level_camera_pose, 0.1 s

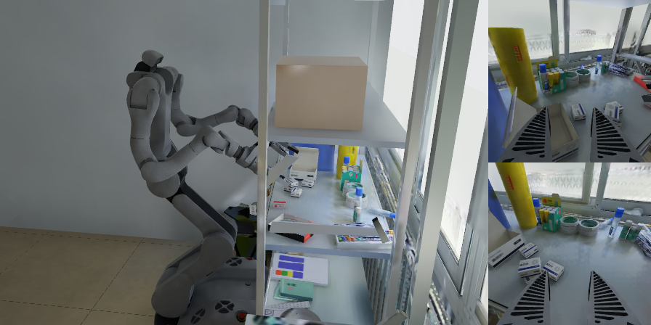R 176 726 1761, 81 58 12, 15 -1 -99, 74. L 236 691 2029, 71 41 -57, -63 0 -78, 78. Base. Camera 828, 0 34 94, 100 0 0
R544682690581558512515499401074 L559673757571541443437500422078 B500500500

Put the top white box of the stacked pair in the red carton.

R544681697579558519523499403075 L559673757571541443437500422080
